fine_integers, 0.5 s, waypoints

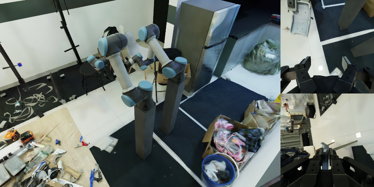R 579 56 183, 41 77 -50, -24 -44 -87, 12. L 559 228 193, -23 -41 -88, -92 39 6, 66. Camera -627 962 1265, 50 -51 -70, -72 -69 0
57918,5604,18327,-20404,5126,-2934,1220,55910,22815,19278,15043,-22260,2967,6636

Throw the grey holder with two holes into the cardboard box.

55922,-5981,19736,-21362,5883,-2700,0,48224,38252,19012,17602,-21115,2169,5528
